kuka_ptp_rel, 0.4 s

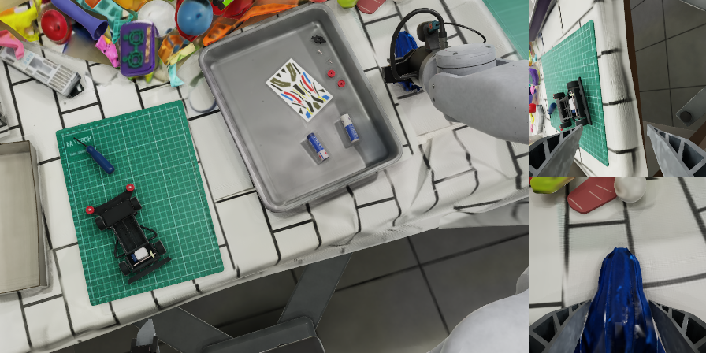R joints -12 -28 -39 -82 114 7 -17, 463 -390 14, 50 -5 -86, -9 -100 1, 51. L joints 165 -82 -83 -128 95 2 -5, 145 149 43, 73 -13 -67, -66 12 -74, 58. Camera 95 -18 1105, 22 -7 -97, -29 -96 0

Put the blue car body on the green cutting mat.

R: PTP_REL {A1 8.31, A2 7.20, A3 1.13, A4 -10.15, A5 -0.92, A6 6.72, A7 -5.32}
R: GRIP(8.6)
L: GRIP(58.0)
